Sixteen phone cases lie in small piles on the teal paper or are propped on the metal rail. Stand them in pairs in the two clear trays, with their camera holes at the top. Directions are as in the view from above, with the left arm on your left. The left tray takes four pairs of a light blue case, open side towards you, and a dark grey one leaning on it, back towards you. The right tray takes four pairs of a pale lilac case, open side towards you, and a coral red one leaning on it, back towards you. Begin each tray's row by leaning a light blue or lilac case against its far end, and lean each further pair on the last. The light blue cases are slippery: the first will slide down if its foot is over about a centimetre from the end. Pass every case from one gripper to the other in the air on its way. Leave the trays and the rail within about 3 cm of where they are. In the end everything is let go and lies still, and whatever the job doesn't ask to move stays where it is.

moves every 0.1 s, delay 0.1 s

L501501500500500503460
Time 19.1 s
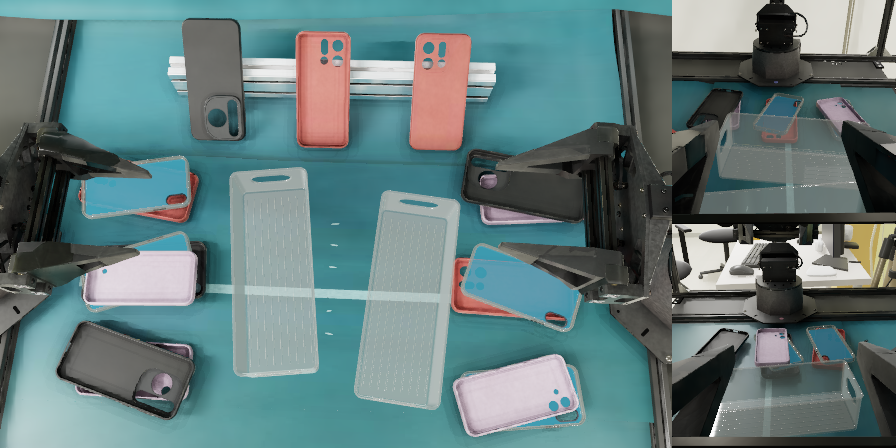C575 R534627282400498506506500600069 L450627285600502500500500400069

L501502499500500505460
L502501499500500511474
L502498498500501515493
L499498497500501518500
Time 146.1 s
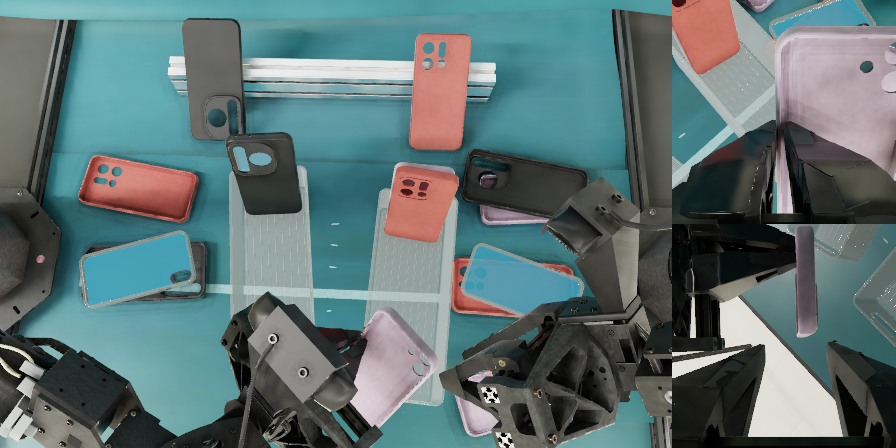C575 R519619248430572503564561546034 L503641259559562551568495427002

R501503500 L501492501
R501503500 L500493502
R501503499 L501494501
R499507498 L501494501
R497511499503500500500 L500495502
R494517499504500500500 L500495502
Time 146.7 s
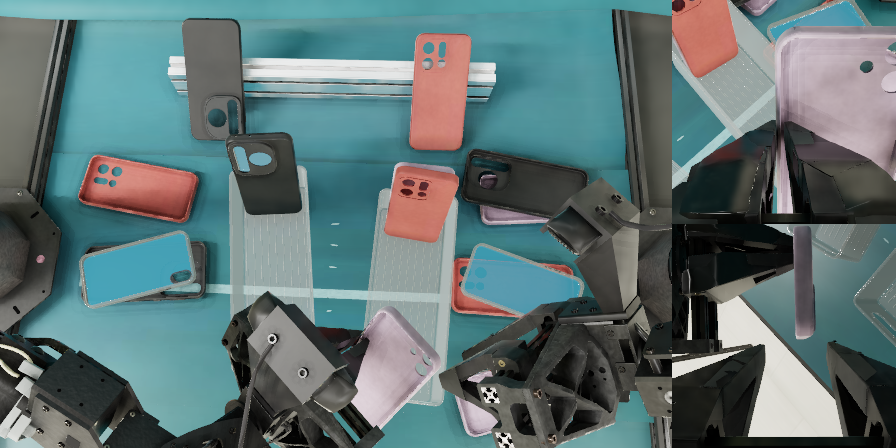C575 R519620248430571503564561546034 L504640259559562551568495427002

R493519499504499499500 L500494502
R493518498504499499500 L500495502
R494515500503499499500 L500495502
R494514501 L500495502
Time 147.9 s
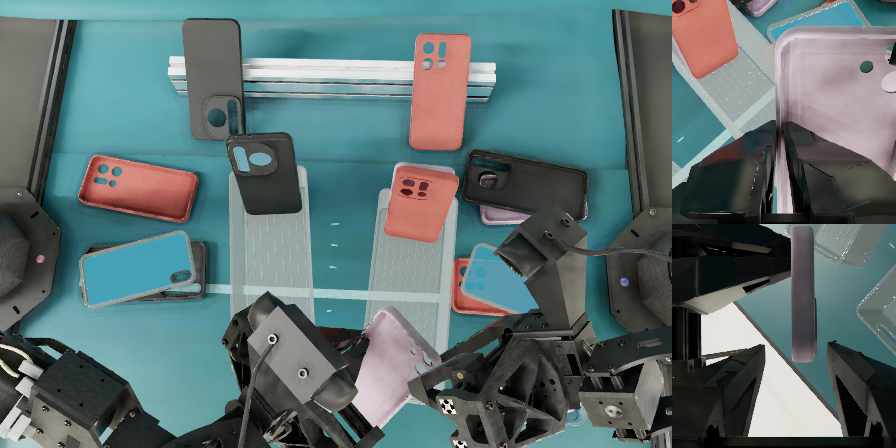C575 R514627246430571504564560548034 L504640259560562551568495427002

R500506503502500499466 L500496501
R500506503502500500480 L500496501
R499505502503500500489 L499496501
R500505502503500500489 L500496501
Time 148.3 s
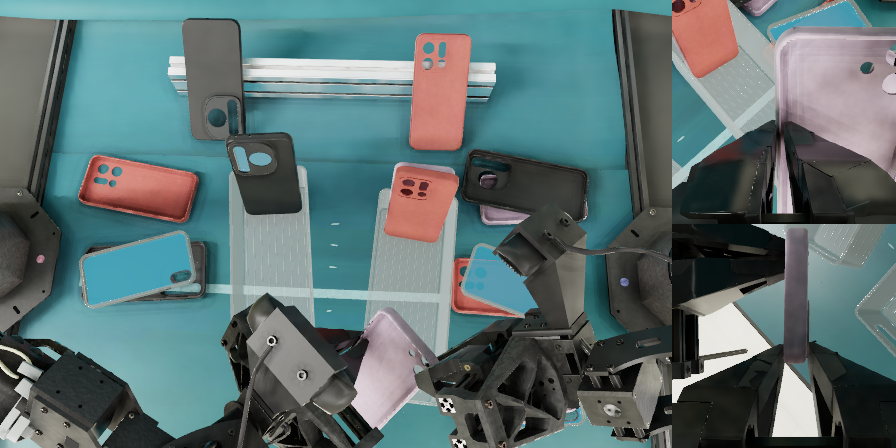C575 R514628246430571504564560548012 L504640259559562552568495427002

R500505502503500499489 L500496501
R500505503 L500496501
R499505503 L500496501
R499505502 L500496501
R500505502 L500496501
R499505502 L500496501
R499505502 L500496501
R499505502 L500496501
R499504502 L500496501
R500505502 L500497500
R499504502 L500496501
R499505502 L500497500
R500505502 L500497501
R500505502 L500498501
R500506502 L500498500
R500505502 L501498500500500499527
R499505502 L500498500500500499527
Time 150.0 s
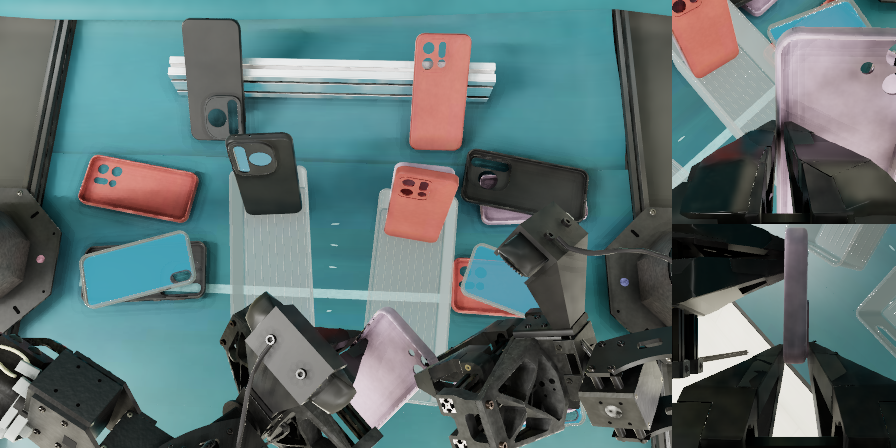C575 R514628247430571504564560548012 L504639259560562551568495427006

R499505502 L500500500500500500519
R499503501 L500506501
R500503501 L500508500
R500502502 L500508501
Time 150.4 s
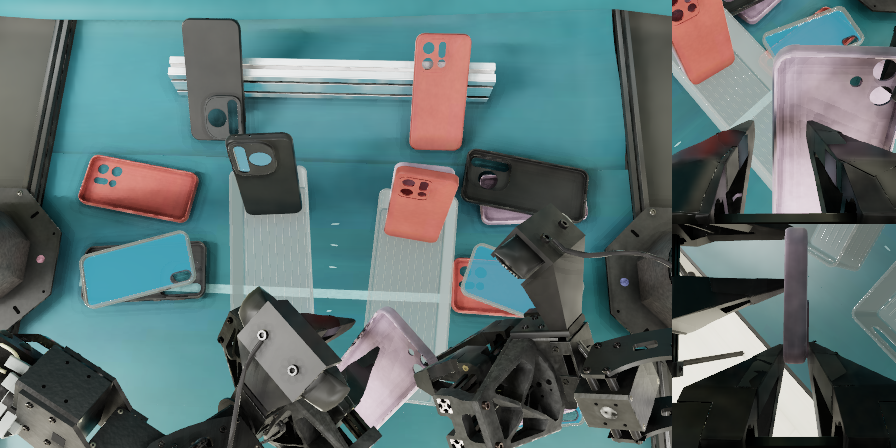C575 R514628247431572505564559548012 L504637259562561551568493427028

R500503501 L500508501
R500502502 L500509500
R500502501 L500508500
R500502502 L497504497
R500503501 L494502496
R500503501 L486495490
R500503501 L479488485500501502500
R501503506502498500490 L472495487498504506500
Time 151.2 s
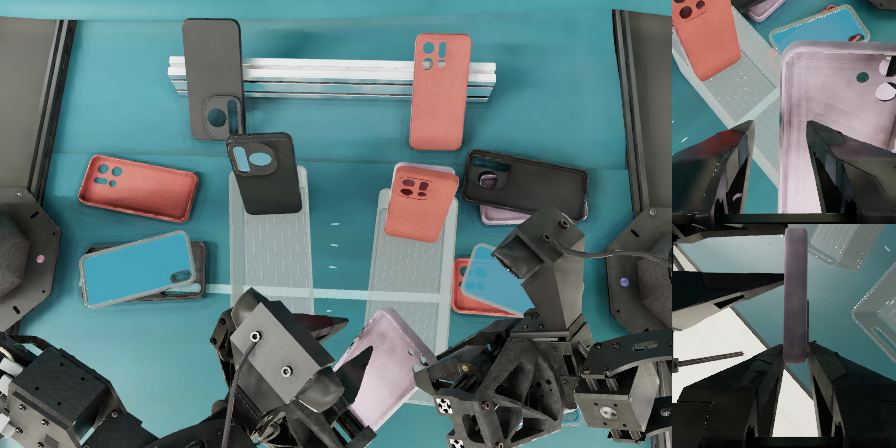C575 R514628247430572505564559549012 L501636258560561552569493428028

R502505510504496499490 L467504494497506509500
R504505516507492498490 L466519504496507513500
R506505521509489497490 L466528510496508515500
R506503519507491498490 L473528510496506513500
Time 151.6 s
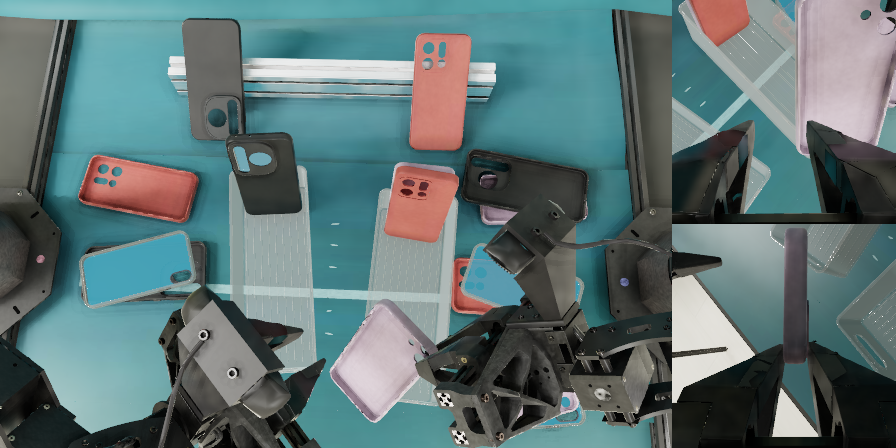C575 R515631250432573505562554557012 L490635256558569544563496423028

R507505520508491498490 L474529513496506513500
R508506522509489497490 L471532514496507515500
R507505520508490498490 L474529513496506513500
R506506522508490497490 L473530513496506514500
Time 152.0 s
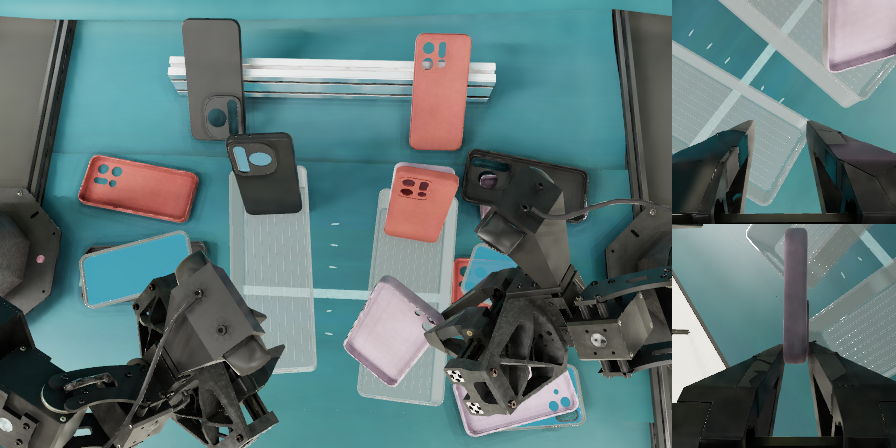C575 R518633257434575504555545570012 L481643260551579535557500418028

R507507522509488497490 L471532513495507515500
R507505520507490498490 L474529512495505513500
R507505521507491498490 L473530513495505514500
R507506522509489497490 L470533512495507515500
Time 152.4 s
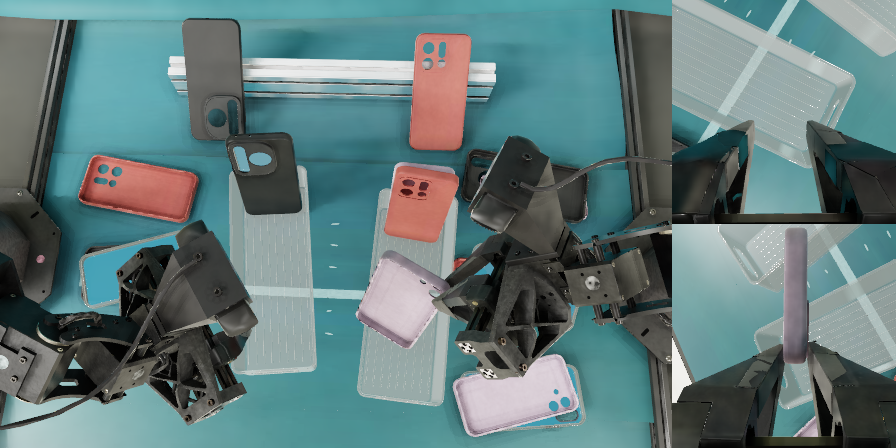C575 R521636264437577503546534582012 L472650265542587527549503413028

R506506520508490497490 L472531512496505514500
R507506521508490497490 L472530512495505514500
R508507522508489497490 L469533513495507515500
R507507520507491497490 L473530512496506513500
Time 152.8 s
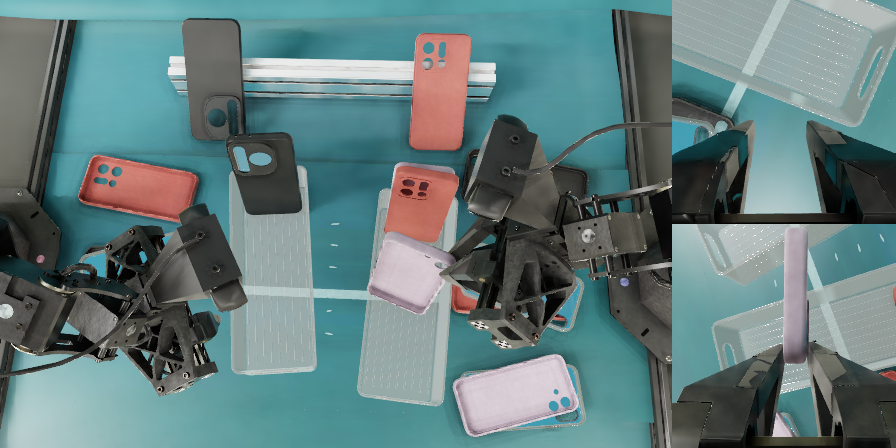C575 R524639271439579503534522591012 L462657269531593519541505409028

R507508519507492497490 L472531512495505514500
R507510518507491497490 L469532511495506516500
R506509516506492498490 L472529511495505514500
R505513514503495499490 L470530511495505515500
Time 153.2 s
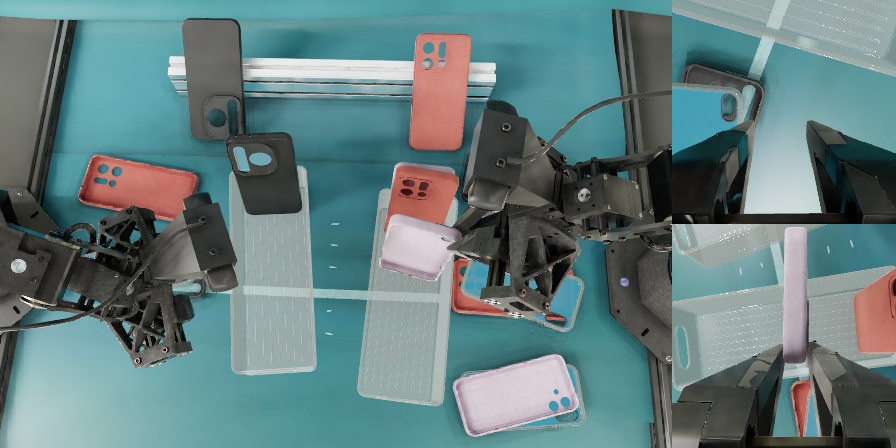C575 R527642279442581504523512597012 L453665274519598512532505405028

R503518511502497499490 L467532512494506516500
R502516507 L473526509495504513500
R501520506 L479522507496502511500
R500524506 L482518504497502509500
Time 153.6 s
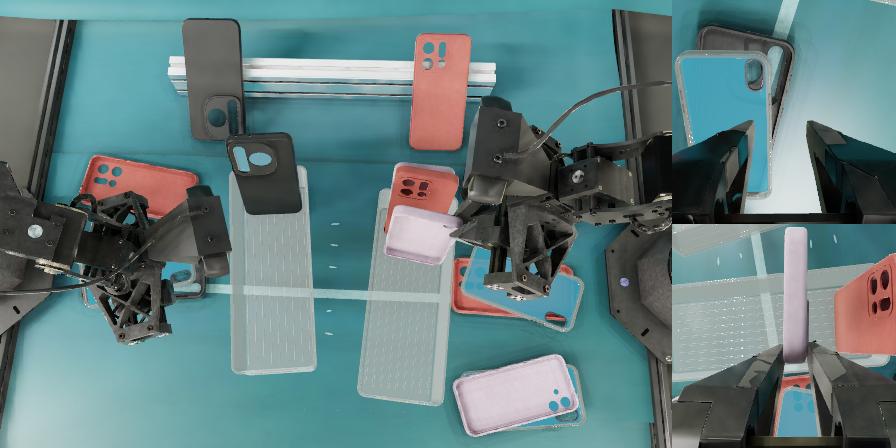C575 R529647282443582504519508598012 L445671278507600506524504403028

R501522505 L485517502498501508500
R500519505 L489513501499500507500
R501518504 L493510500499499505500
R501517504 L494510499499500505500
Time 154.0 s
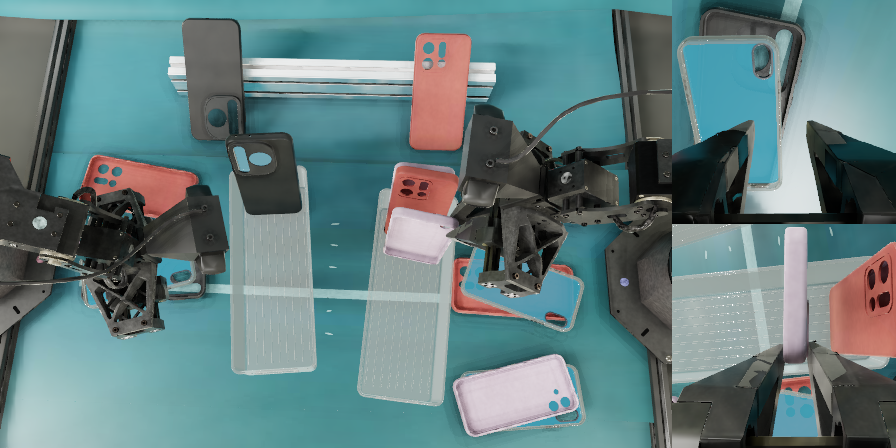C575 R529654284443582504519508598012 L442673279503600504522503403028

R501514503 L494510499499499504500
R500512502 L494511499499499505500
R500510502 L494510500499499504500
R500509502 L495509499499500504500
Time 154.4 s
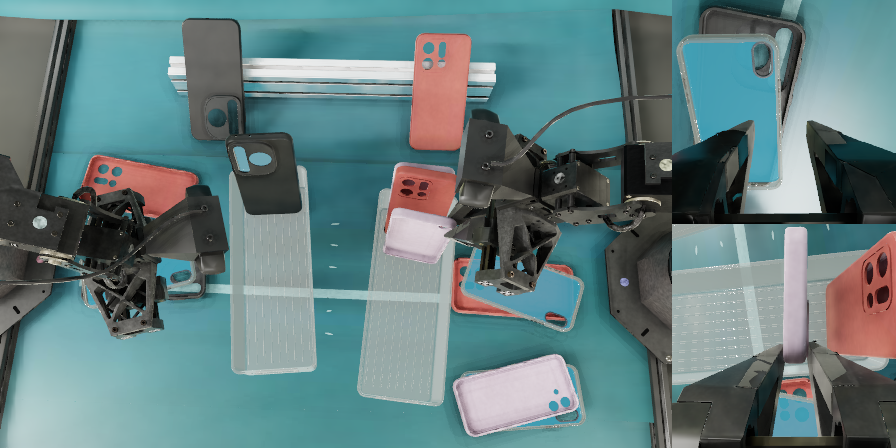C575 R529658285443582504519508598012 L442673279503600504522503403028

R500509502 L495510499499499504500
R501510502 L494509499499499504500
R501509501 L495510499500500504500
R501506501 L495509499499499504500
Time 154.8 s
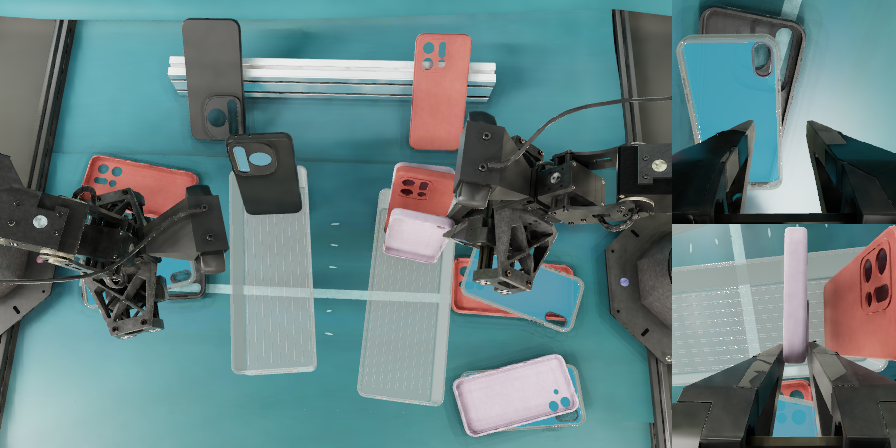C575 R529660286443582504519508598012 L442673279503600504522503403028

R501504500 L495510499499499505500
R501503500 L494509499499499504500
R500502500 L495509499500499504500
R500502500 L495510499500499504500
R500502500 L495509499499499504500
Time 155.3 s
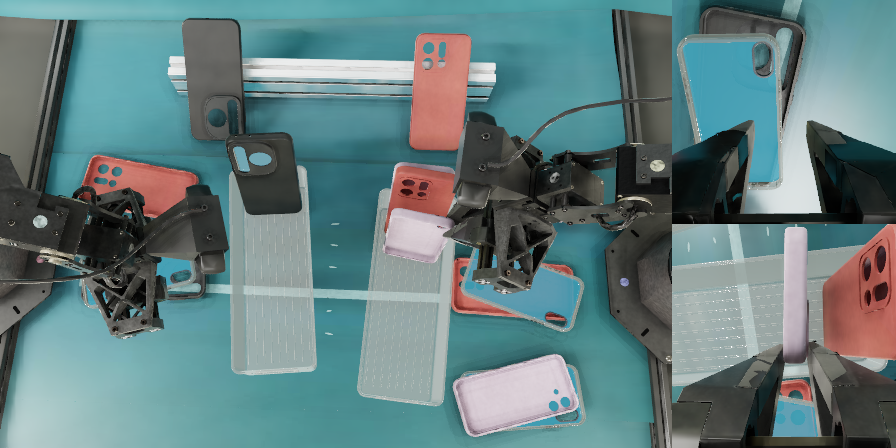C575 R529661286443582504519508598012 L442673279503600504522503403028

R501503500 L495509499499500504500
R500502500 L495509499499499504500
R500502500 L495509499499499504500
R500502500 L495509499499499504500
R500502500 L494510499499499505500
R500502499 L494510499499499505500
L495510499500500504500
L495509499500500504500
L495510499499499504500
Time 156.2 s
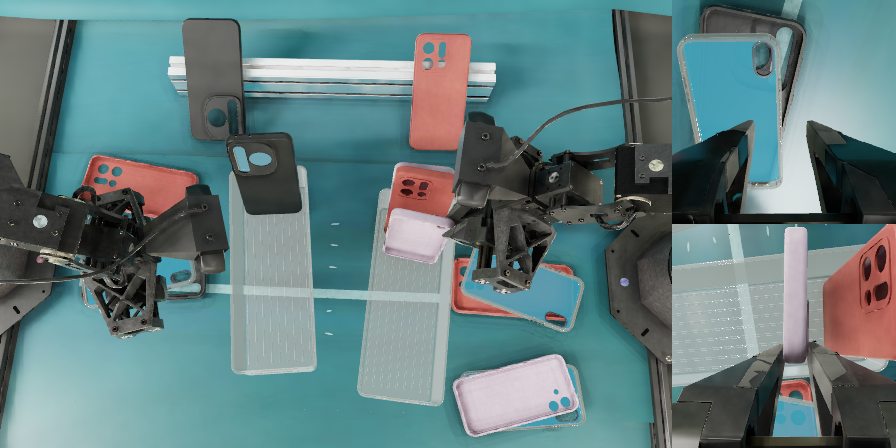C575 R529661286443582504519509598012 L442673279503600504522503403028

L495509499499500504500
L495510499499499504500
L495510499499499504500
L495509499499499504500
L495509499499499504500
L494510499499499505500
L495509499499499504500
L495509499499499504500
L495510499500499504500
L495510499500499504500
R501500503500499501490 L495510499499499504500
R501501506 L494510498499500505500
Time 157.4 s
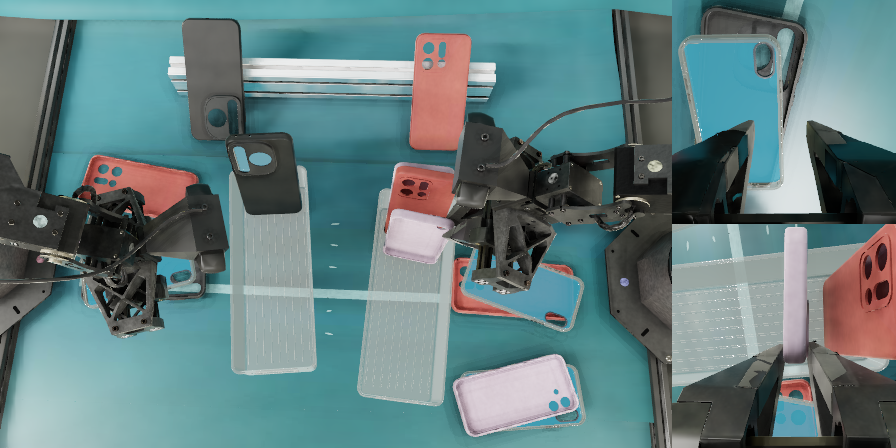C575 R529662286443582504519509598012 L442673279503600504522503403028

R502500509499500501490 L494510498499500505500
R501500509 L494510499499499505500
R501502508 L495509499499499504500
R501502506 L495510499499500504500
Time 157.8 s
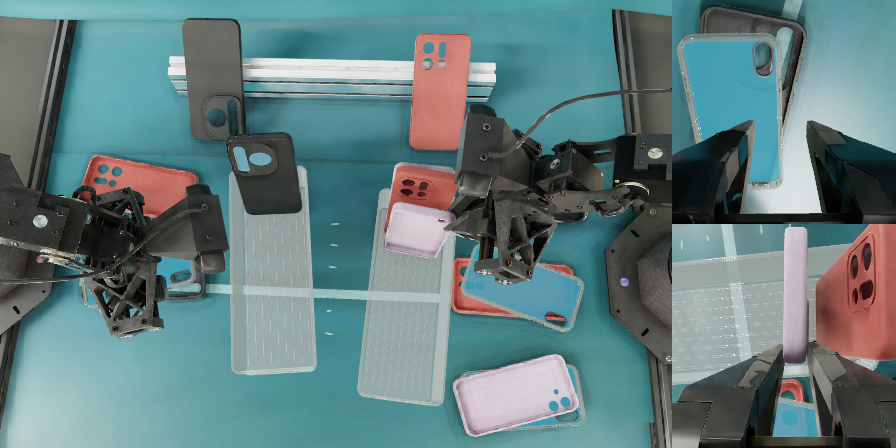C575 R530662289442582503518510598012 L442673279503600504522503403028

R501504504 L495509499499500504500
R500504502 L495509499499499504500
R500505501 L495510499499499504500
R500504500 L495509499500499504500
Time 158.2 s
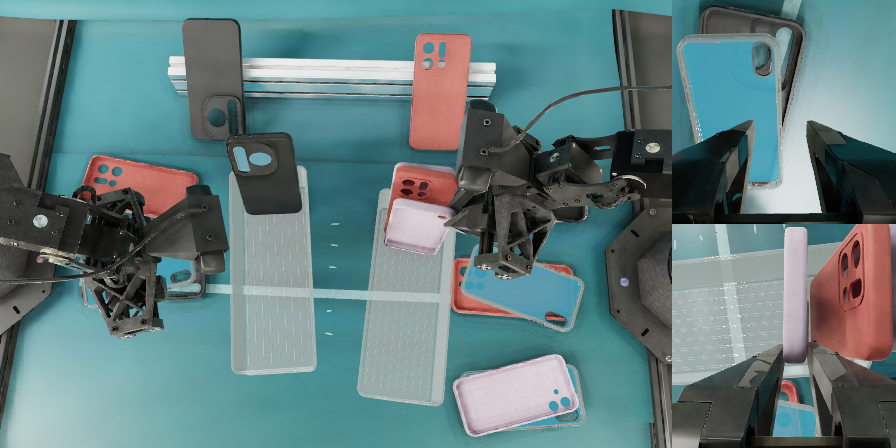C575 R530663290442582503518510598012 L442673279503600503522503402028

R500504500 L495510499500499504500
R500504501 L495509499499499504500
R500505500 L495509498499499504500
R500505501 L494510498499499505500
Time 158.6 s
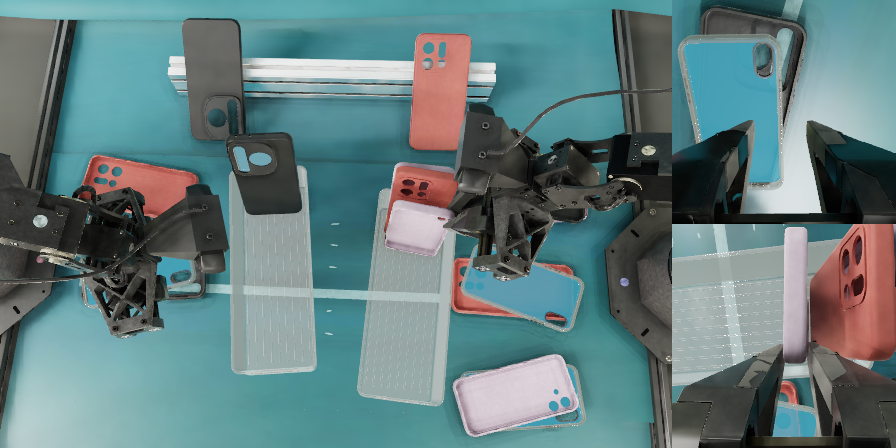C575 R530665290442582502518510598012 L442673279503600504522503403028

R500504501 L495509499499499504500
R500505501 L495509499499499504500
R500500500 L495509499499500504500
R500500500 L495509499499499504500
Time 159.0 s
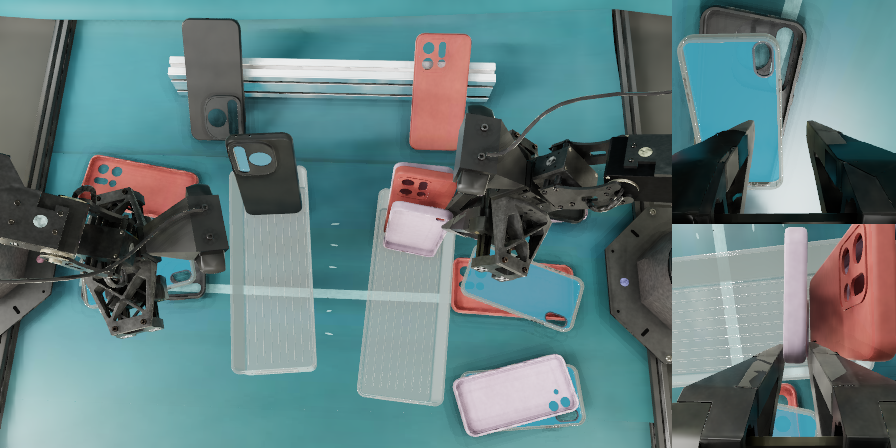C575 R530666290442581503518510598012 L442673279503600504522503403028

L495509499499499504500
L495509499500499504500
L494512499500499504500
L493515498499499505500
L492518498499499505500
L491520498499499506500
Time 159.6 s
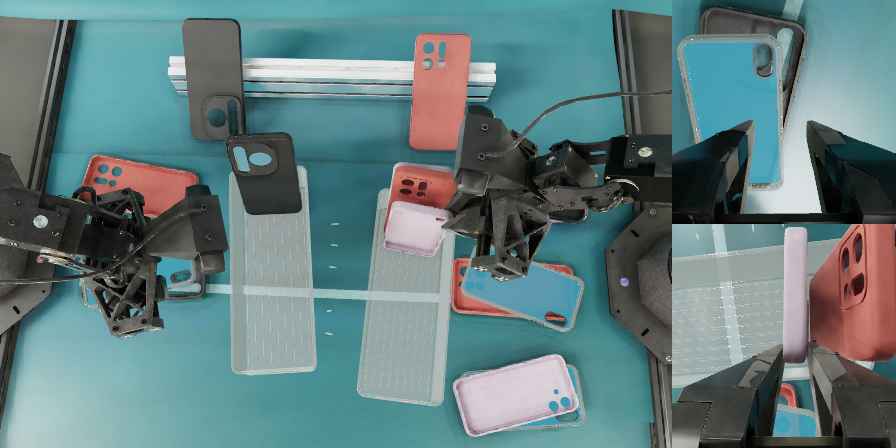C575 R530666290442581503518510598012 L442674279503600504522503403028

L491520498499499506500
L491520498499499506500
L491520498500499506500
L491520498500499506500
